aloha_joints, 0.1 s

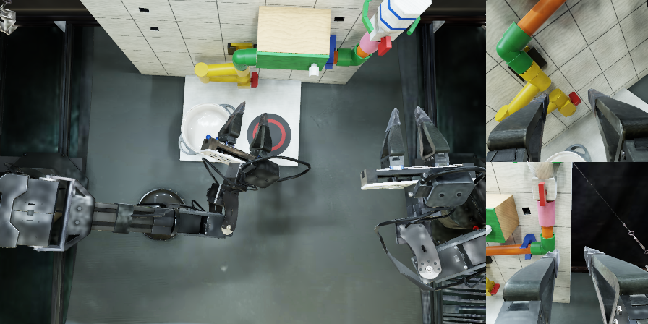R joints 23 -22 35 -80 108 106, 122 -237 358, 100 5 -8, 5 -100 2, 25. L joints -7 27 11 -88 -80 82, 163 -10 185, 95 -29 -10, -30 -82 -49, 42. Camera -2 0 949, 9 1 -100, 1 -100 -1
[-0.116, 0.479, 0.192, -1.542, -1.388, 1.431, 0.62, 0.393, -0.380, 0.619, -1.396, 1.892, 1.853, 0.37]

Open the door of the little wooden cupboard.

[-0.132, 0.385, 0.244, -1.480, -1.332, 1.625, 0.61, 0.393, -0.380, 0.619, -1.396, 1.892, 1.853, 0.37]
